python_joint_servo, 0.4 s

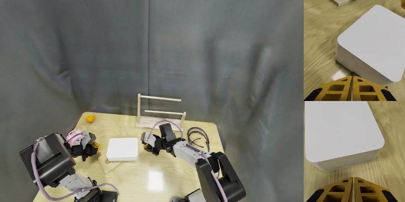R joints 27 88 41 -7 -38 -45, 256 20 75, 12 76 -63, 99 -12 5, 0. L joints 49 96 47 -66 56 105, 224 279 79, 47 -72 -52, -74 -64 21, 0. Camera -71 -19 808, 68 3 -73, 8 -100 3
right.servo_j([0.474, 1.541, 0.717, -0.128, -0.664, -0.778])
right.gripper.move(0.000)
left.servo_j([0.855, 1.670, 0.818, -1.154, 0.977, 1.835])
left.gripper.move(0.000)

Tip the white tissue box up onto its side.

right.servo_j([0.476, 1.535, 0.720, -0.111, -0.687, -0.782])
left.servo_j([0.862, 1.671, 0.815, -1.150, 1.010, 1.842])
